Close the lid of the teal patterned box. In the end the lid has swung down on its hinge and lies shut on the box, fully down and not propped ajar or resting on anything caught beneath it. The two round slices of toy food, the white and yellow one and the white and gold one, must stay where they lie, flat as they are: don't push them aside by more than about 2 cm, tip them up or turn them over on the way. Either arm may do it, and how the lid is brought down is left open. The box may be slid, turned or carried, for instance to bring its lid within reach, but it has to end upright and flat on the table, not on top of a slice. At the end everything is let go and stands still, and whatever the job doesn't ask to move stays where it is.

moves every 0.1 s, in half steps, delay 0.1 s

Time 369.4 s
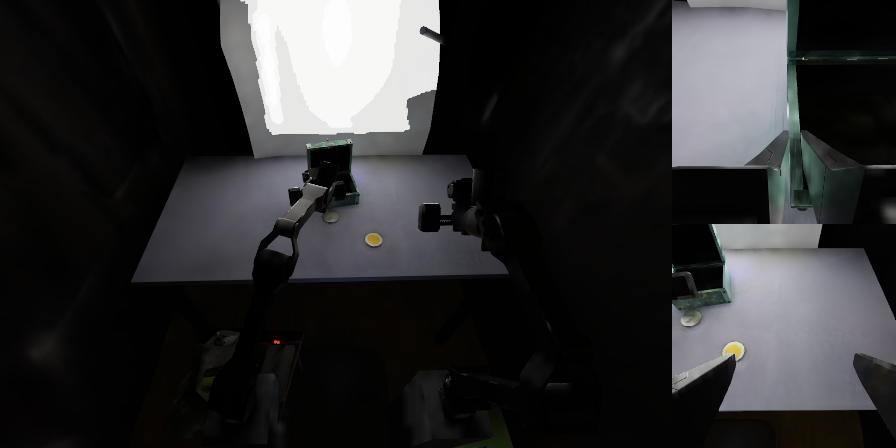C550 R570638374497566575600501504087 L483690445483564575597500522007

L479502496500498500490
L461502493500494500493
L447504489498490501493
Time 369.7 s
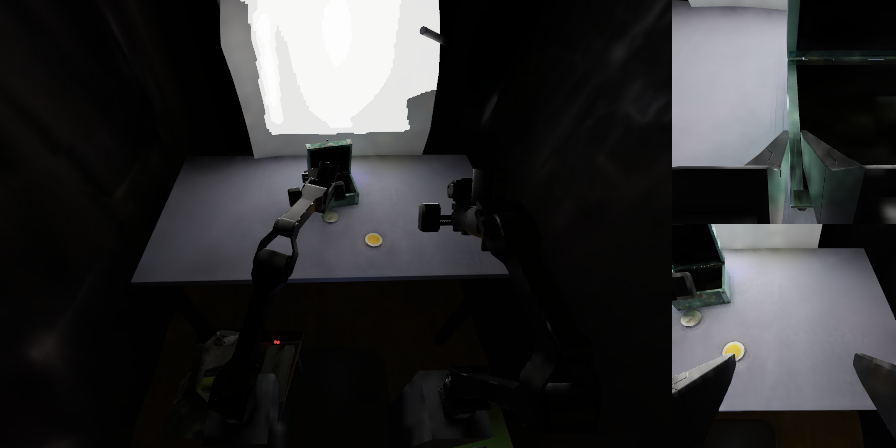C550 R570638374497566575600501504087 L482690444482564575597500523007

L442502488500488500493
L441502484500490500493
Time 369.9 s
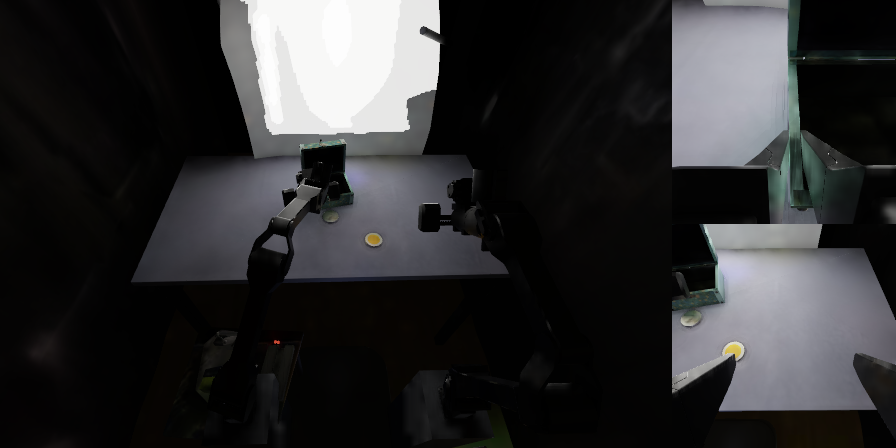C550 R570638374497566575600501504087 L477690443480564574597500526007

L442502483500490500493
L443502477497490500493
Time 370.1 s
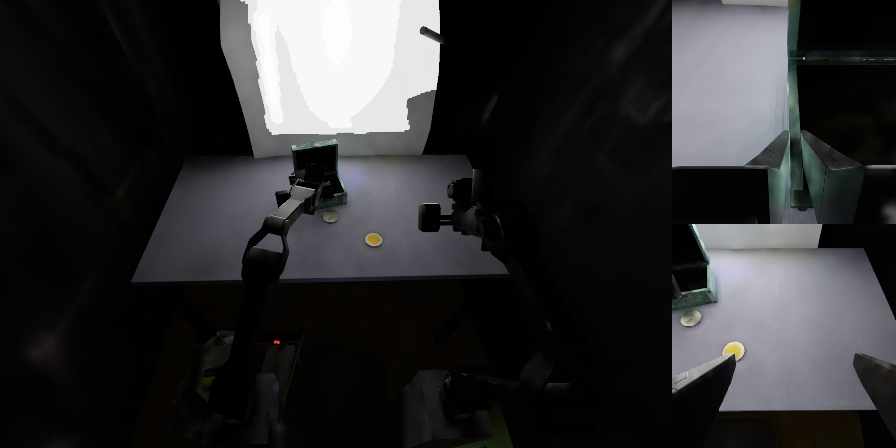C550 R570638374497566575600501504087 L471690442477564573596500530007

L444502476496490498493
L447504473486484496493
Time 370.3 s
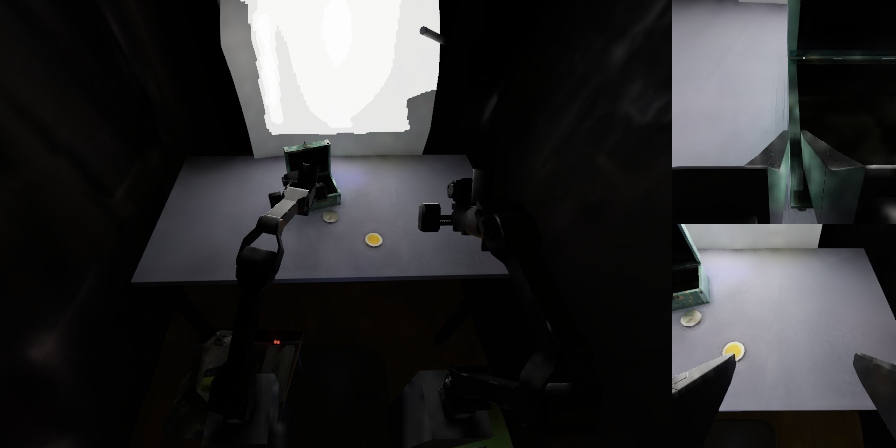C550 R570638374497566575600501504087 L464690439474565571594500533007

L449504472481480492493
L456500471481476490493
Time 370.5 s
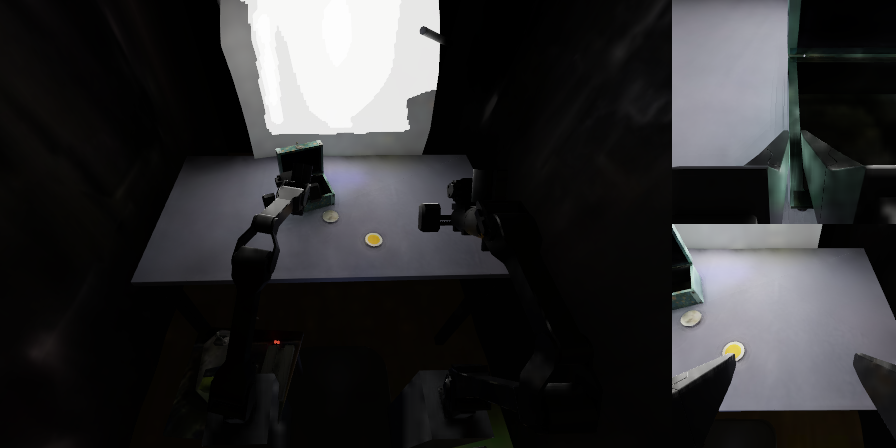C550 R570638374497566575600501504087 L460691437472569567593500538007

L460502473481476490493
L466502474483476488493
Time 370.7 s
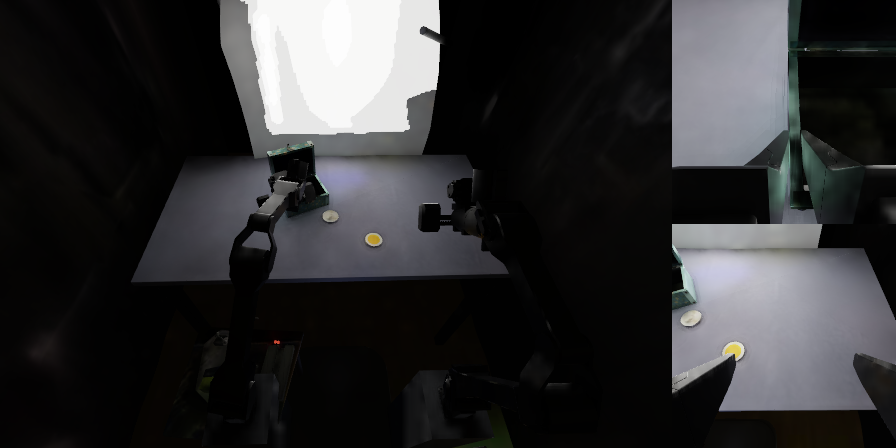C550 R570638374497566575600501504087 L456691434469574559589500545007

L467500472484474490493
L469500471488476492493
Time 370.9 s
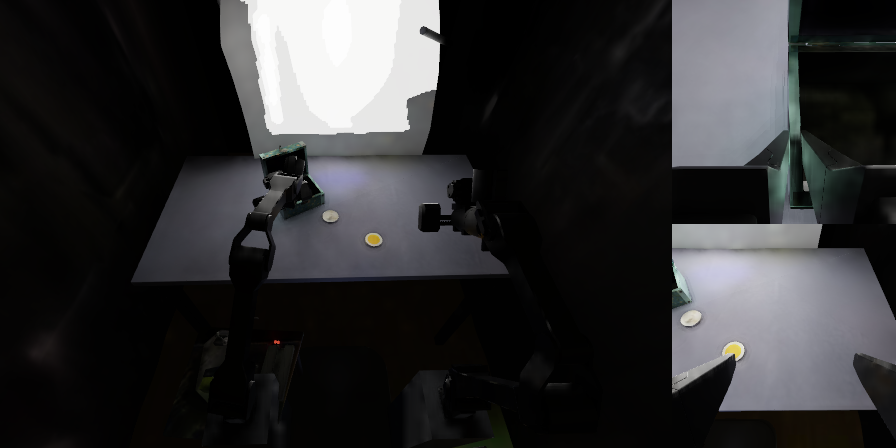C550 R570638374497566575600501504087 L453691431467579552585500553007

L470498470491476492493
L481500482493486495493
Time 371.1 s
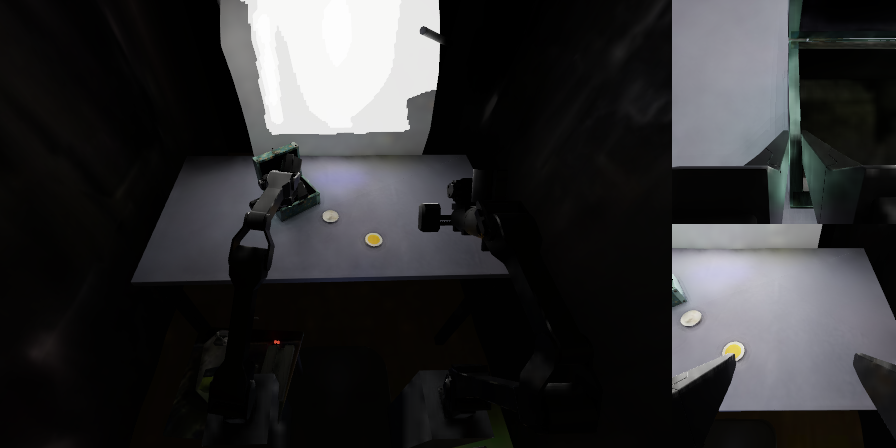C550 R570638374497566575600501504087 L450691428466582545580500560007

L492500493
hold
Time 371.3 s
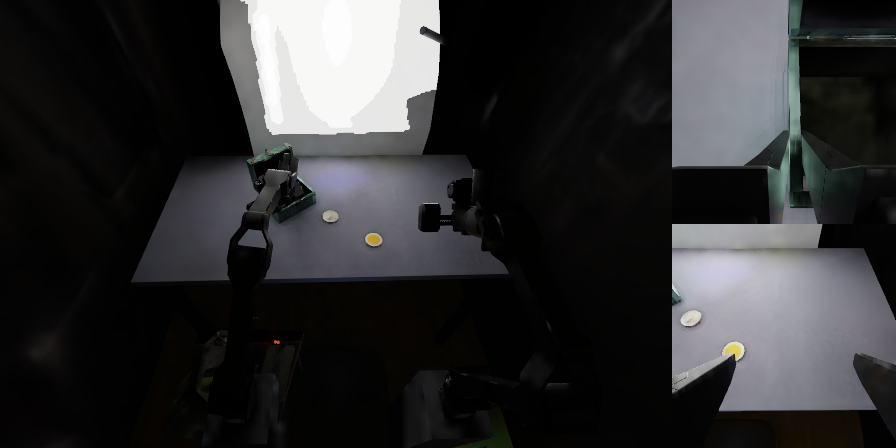C550 R570638374497566575600501504087 L448691427465584542577500564007

hold
hold
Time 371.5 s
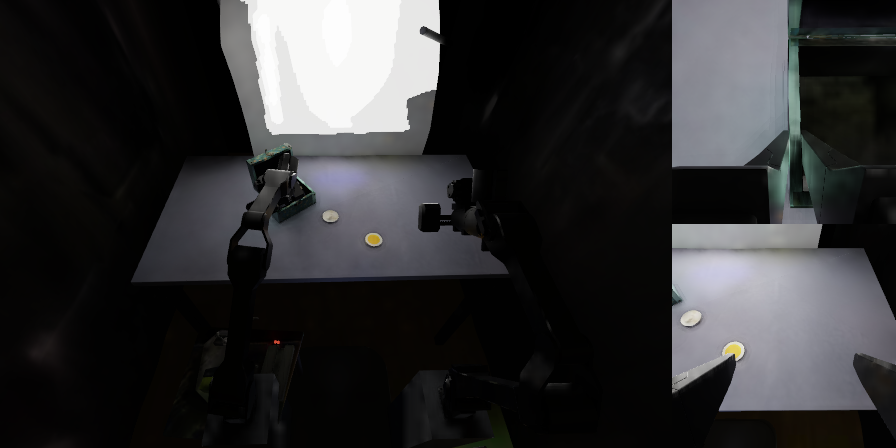C550 R570638374497566575600501504087 L448691427465584542577501564007

hold
L500498500502500499519
L500498500501500502519
L500498500501500502518
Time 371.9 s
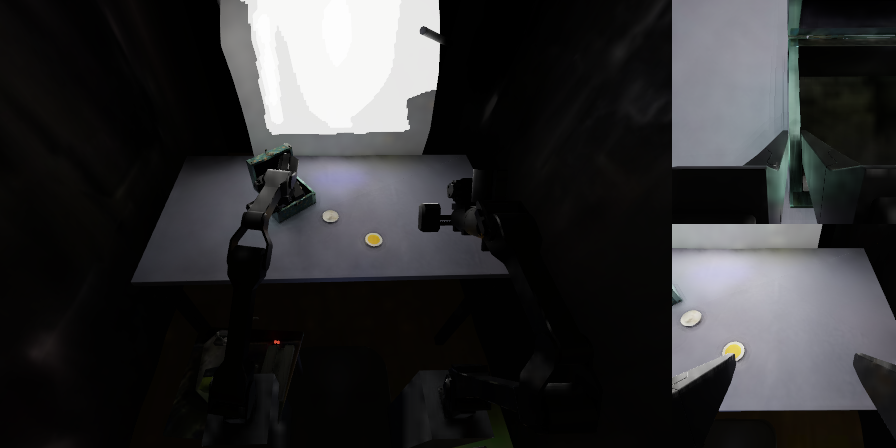C550 R570638374497566575600501504087 L448691427465583542577500564018

hold
hold
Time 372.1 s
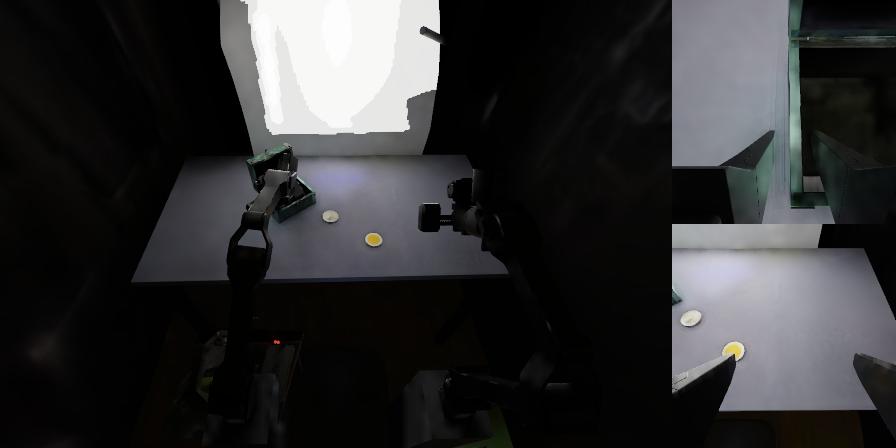C550 R570638374497566575600501504087 L448691427464583542577500564027

hold
hold
